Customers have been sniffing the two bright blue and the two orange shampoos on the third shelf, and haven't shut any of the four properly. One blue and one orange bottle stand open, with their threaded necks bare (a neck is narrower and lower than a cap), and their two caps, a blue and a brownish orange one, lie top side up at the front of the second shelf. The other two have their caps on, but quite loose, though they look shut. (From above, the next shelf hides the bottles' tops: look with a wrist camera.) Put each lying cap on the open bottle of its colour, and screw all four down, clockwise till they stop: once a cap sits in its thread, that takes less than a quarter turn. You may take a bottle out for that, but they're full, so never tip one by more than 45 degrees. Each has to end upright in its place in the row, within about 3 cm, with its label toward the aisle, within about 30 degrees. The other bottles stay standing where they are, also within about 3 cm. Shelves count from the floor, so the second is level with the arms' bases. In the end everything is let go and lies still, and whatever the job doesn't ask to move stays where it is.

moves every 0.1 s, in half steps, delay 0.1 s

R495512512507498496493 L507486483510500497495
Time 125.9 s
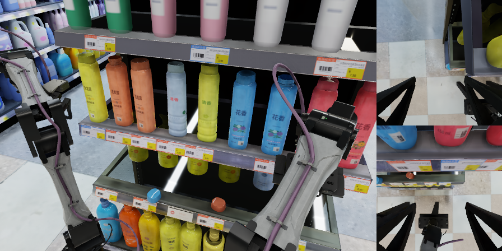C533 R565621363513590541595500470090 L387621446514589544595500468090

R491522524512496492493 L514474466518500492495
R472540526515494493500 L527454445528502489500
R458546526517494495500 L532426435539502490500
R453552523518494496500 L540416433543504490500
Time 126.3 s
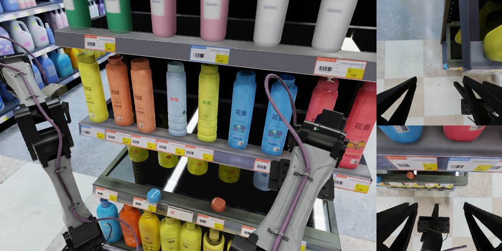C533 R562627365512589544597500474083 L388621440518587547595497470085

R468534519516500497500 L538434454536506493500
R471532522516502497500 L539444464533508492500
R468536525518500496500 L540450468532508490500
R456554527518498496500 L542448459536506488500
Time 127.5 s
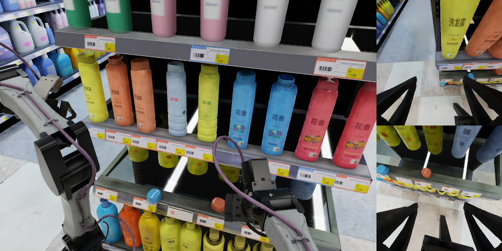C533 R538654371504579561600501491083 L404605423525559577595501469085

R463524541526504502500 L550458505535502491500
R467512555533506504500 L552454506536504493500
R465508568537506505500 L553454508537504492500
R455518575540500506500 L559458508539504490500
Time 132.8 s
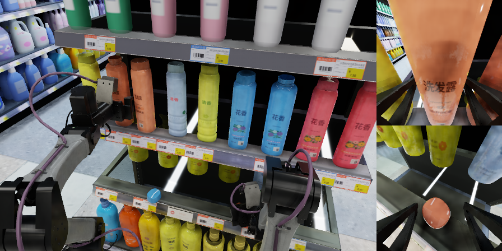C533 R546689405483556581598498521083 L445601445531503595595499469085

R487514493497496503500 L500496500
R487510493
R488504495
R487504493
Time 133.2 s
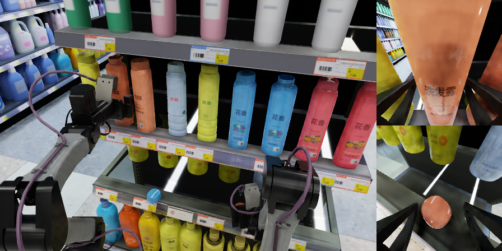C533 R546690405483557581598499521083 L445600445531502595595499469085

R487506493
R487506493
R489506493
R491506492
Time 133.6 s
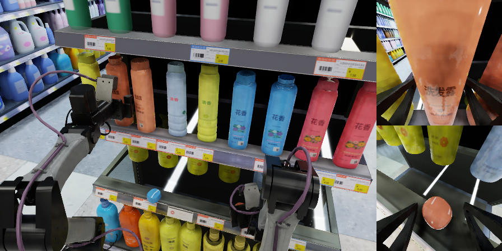C533 R545690405482556581598499522083 L445600445531502595595499469085

R494506494
R496506493
R498506492
R500504494
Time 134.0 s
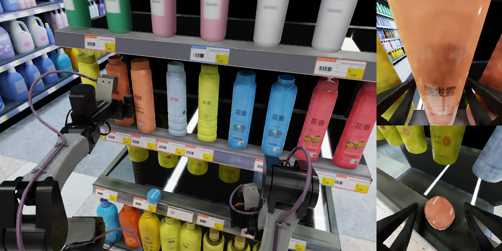C533 R545690405481557580597500523083 L445600445531502595595500469085

R501502496
hold
hold
hold
R502500499498500501460 L500502500500500500460
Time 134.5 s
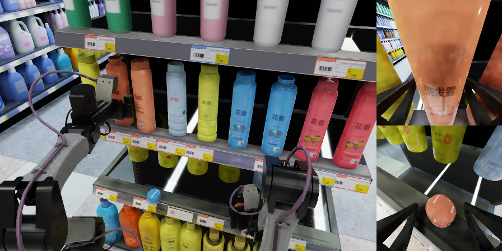C533 R544691404481557580597500523083 L445600445531502595595500469085

R503500501500500500460 L500502500500500500460
R501500502500500500460 L500502500500500500460
R500500500500500500460 L498502501498500501460
R501500502500500500460 L498502501498500501460
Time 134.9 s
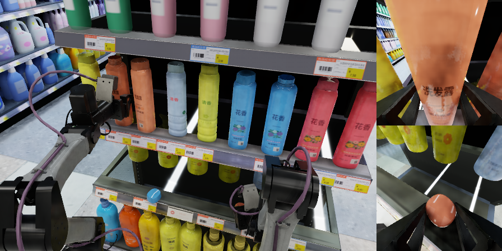C533 R544691404481557580597500524048 L445600445531502595595500469059

R500500500500500500460 L498502501498500501460
hold
hold
R491500471486500502490 L501498497
R482502443473498502490 L501496497494502500490
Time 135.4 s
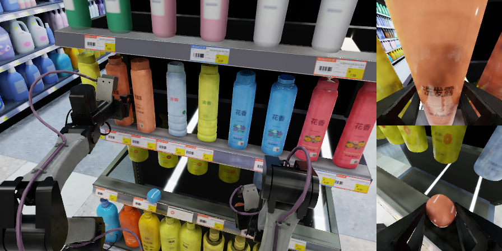C533 R544691404480557580597500524048 L445600445531502595595500469059

R476504426468498504490 L501494496494502500490
R468500414466496500490 L495502478491504499490
R461506405466492498490 L492512461491506497490
R461502405467492496490 L489520447491508497490
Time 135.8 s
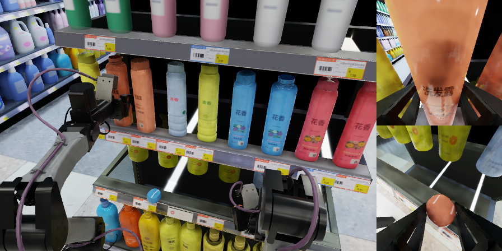C533 R541686396478562575597503525048 L445600444532505595595499468059

R468496412471492495490 L488514428494512495490
R470498413471494495490 L491508419499518496490
R473496414471494495490 L492502410501522496490
R483506432475498493490 L504502434501520496490
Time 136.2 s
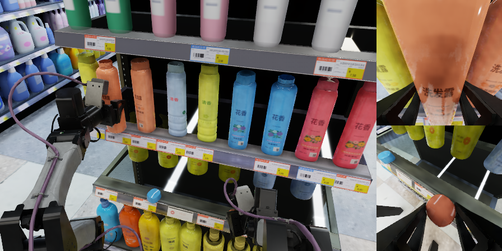C533 R534680386475566570595503531048 L440600433534506594594498466059

R482494436477496495490 L520498443503530497490
R477474442484492495490 L529494447506538498490
R474456443489488497490 L532480442513544500490
R480432456497490497490 L532468442520544502490
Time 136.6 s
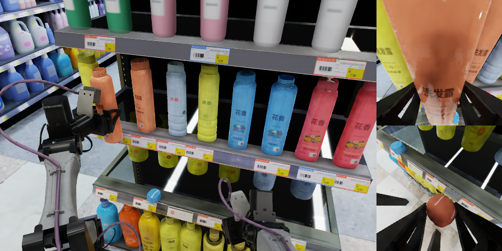C533 R530677378472571565593504536048 L439604425542510590591491459059

R488428462496490499490 L541456439525548507490
R488426464496490499490 L547456437528550510490
R490440470496490499490 L541458445526542510490
R490436474498488501490 L542466447525540511490
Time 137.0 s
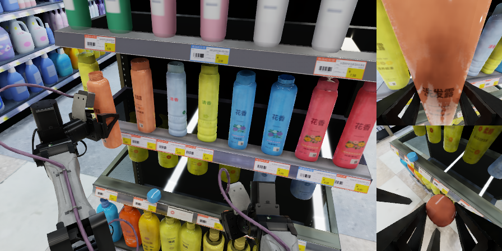C533 R527664374469569565591503541048 L441603419556506583583488445059

R489430478499484503490 L542476447523540512490
R490414482503482503490 L541484445522540510490
R489428487503484503490 L535486453520534510490
R486430483503482503490 L545500456518532509490
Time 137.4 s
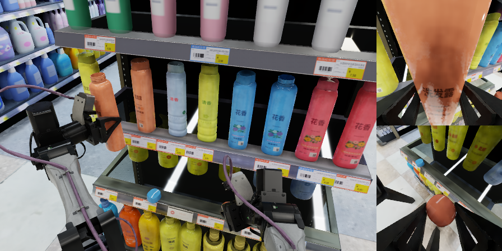C533 R527652372465567565589503546048 L445602413568502574574491433059

R485428480501482504490 L557508455516530510490
R488414481504482505490 L563524455513530508490
R488426483506484505490 L551520463511524507490
R486430481505482503490 L550524467510520505490
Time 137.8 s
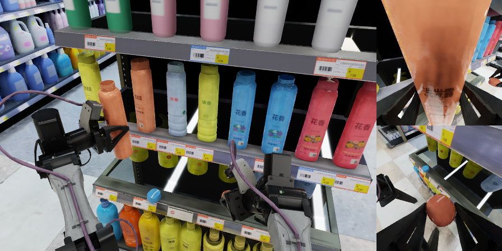C533 R526640372460565565586503551048 L453605407577501564564495423059

R485428478503480503490 L554528470509518503490
R486412481506480505490 L565538467509520503490
R486428483506482505490 L547522477512514505490
R481430481505482503490 L543516482514510504490
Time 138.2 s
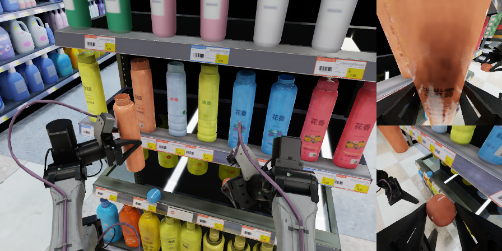C533 R525627371455562564582501557048 L463613401586502552552495415059

R479430479503480503490 L544516486515508501490
R480412483507480502490 L557526480517512501490
R484428484505484503490 L545512484519508500490
R469436487505482503490 L540500487522504497490
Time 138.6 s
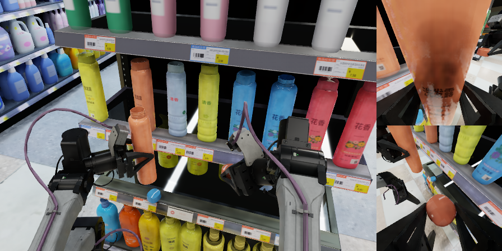C533 R524615370450559563578499563048 L472621396591504541541493409059

R453440490505482503490 L543492489527504493490
R442430497507480502490 L553498483529510491490
R461442502505490503490 L544488488527508492490
R471464507501500502490 L543476489531506486490
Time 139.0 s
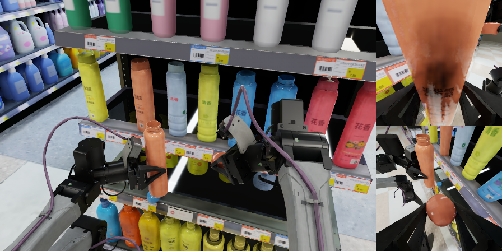C533 R516605369440556558568497573048 L481629391595507531532493405059

R468486504496502501490 L550466486533508479490
R460492500494500500490 L560468477536512476490
R478490505498506501490 L563474474530516476490
R499490511500510500490 L553466481529510474490
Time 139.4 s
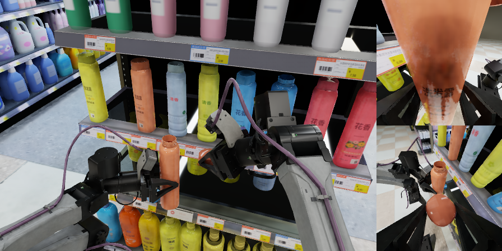C533 R509603368436557552563500578048 L491637386597509521521494402059

R511490513502512499490 L544454488528508470490
R509490510504510499490 L537440490530506468490
R509488510504508499490 L523424495530504463490
R507488508504506499490 L518418496528502464490
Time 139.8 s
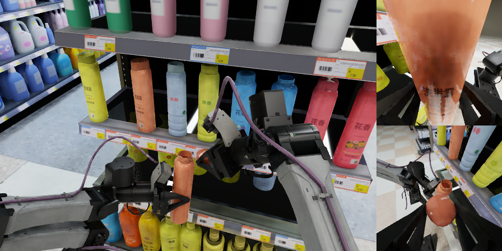C533 R508603368437558552565502576048 L498647383598515513515492401059

R506488506504504499490 L513420496527502466490
R504492505 L513430494522504470490
R503496503 L510438493519504473490
L509440495517504474490
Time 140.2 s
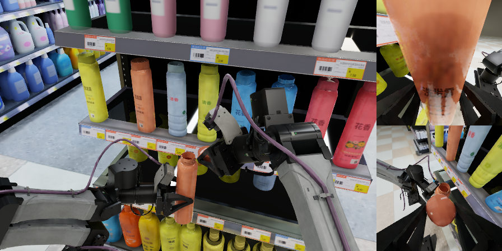C533 R509602369439557554566500575048 L500647382598513512513494401059

L508440493517504476490
L509440495517504476490
L510442493517504476490
L509440495517504474490
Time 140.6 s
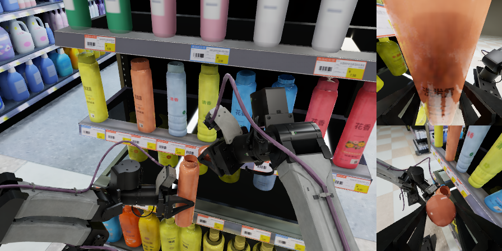C533 R509602369439557555567500575048 L501650382598515511512492401059

L508436498519502473490
L506428498518502471490
L504426499520502471490
L504426499520502471490
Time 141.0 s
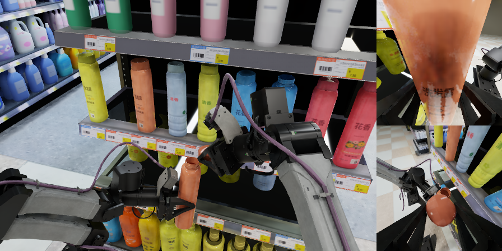C533 R509602369439557555567500575048 L502651381598516510511491401059

L504424499520502471490
L504428499518502471490
L503434497517502474490
L503442497516502478490
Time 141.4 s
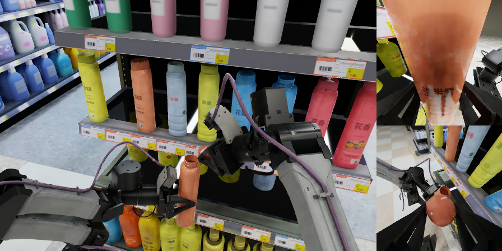C533 R509602369439557555567500575048 L502648382599512510511493401059

L501454497513502481490
L502466499510500486490
L502476499508500491490
L501488502
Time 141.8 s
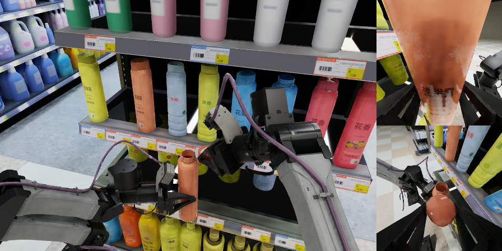C533 R509602369439557555567500575048 L502643381599504510510498401059

hold
hold
hold
hold
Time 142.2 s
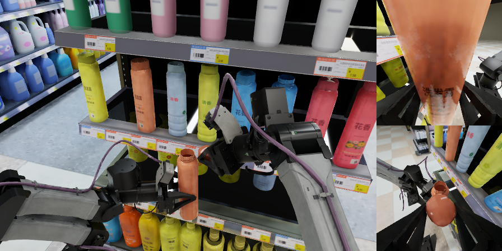C533 R509602369439557555567500575048 L503642381600502510510499400059

R483496518504498499490
R469492535507496496490
R469490541509496495490
R473494546507502496490
R477498541507504496490
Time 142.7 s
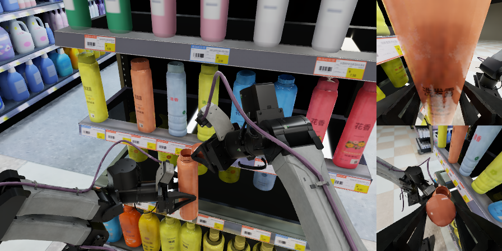C533 R505602373437558552563499577048 L503642381600502510510499400059

R475500533506504498490
R481498527506506498490
R485498526504506501490
R488502523504506499490
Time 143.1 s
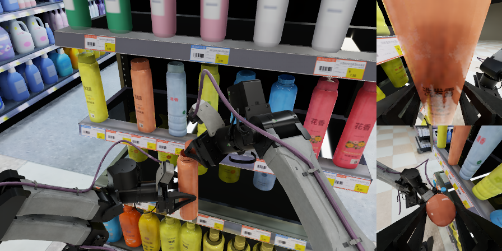C533 R501603377438559552563497578048 L503642381600502510510499400059

R487504519502504499490
R486506515
R485508513498502501490
R487508512
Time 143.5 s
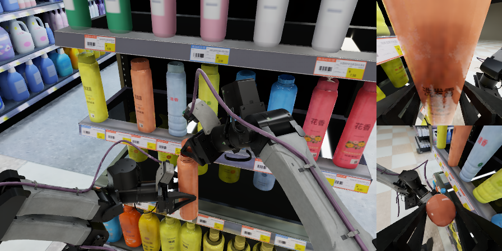C533 R499603378438559552563497578048 L503642381600502510510499400059

R491508511
R494506508
R495504506
R497504505
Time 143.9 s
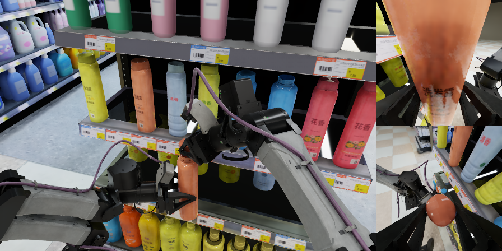C533 R498603379438559552563498578048 L503642381600503510510499400059

R497506505
R497506505
R499506504
R501506502
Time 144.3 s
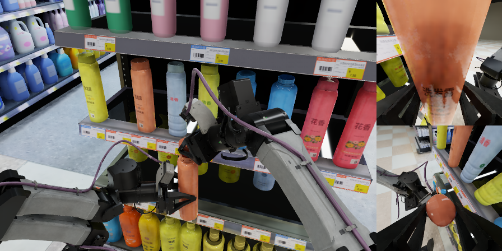C533 R497604380438559552563498578048 L503642381600503510510499400059

hold
hold
hold
hold
